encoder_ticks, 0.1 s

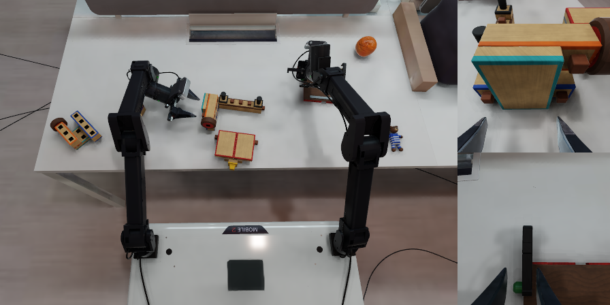R joints 8 133 110 -21 9 9, 619 -252 64, 69 -7 -72, -9 -100 0, 30. L joints 1 155 140 -91 59 111, 473 169 43, -13 -86 -49, -99 15 0, 68. Camera -42 57 907, 36 -1 -93, -1 -100 1
2135,3563,3296,1807,2152,2149,30,2061,3812,3645,1010,2723,3312,68

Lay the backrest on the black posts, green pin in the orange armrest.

2132,3583,3313,1818,2156,2149,29,2061,3812,3645,1010,2723,3312,68
